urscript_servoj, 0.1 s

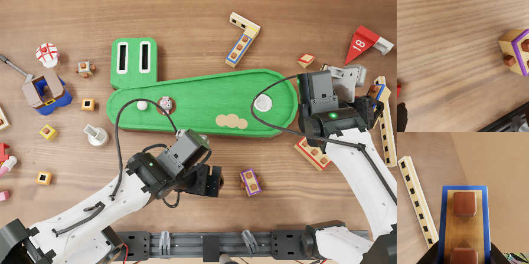R joints 10 78 52 -40 67 2, 293 -357 207, 32 -88 -37, -33 -46 82, 31. L joints -48 75 42 -36 14 -39, 155 18 84, 5 -43 -90, -20 -89 41, 97. Camera 32 22 907, 28 1 -96, -1 -100 -1
servoj([0.1711, 1.3688, 0.9090, -0.6900, 1.1648, 0.0263]) # right
rq_move(174) # right
servoj([-0.8418, 1.3006, 0.7310, -0.6271, 0.2441, -0.6868]) # left
rq_move(4) # left

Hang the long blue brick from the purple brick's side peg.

servoj([0.1627, 1.3896, 0.9073, -0.6859, 1.1622, 0.0299]) # right
rq_move(206) # right
servoj([-0.9161, 1.2613, 0.6971, -0.5490, 0.1816, -0.5155]) # left
rq_move(3) # left
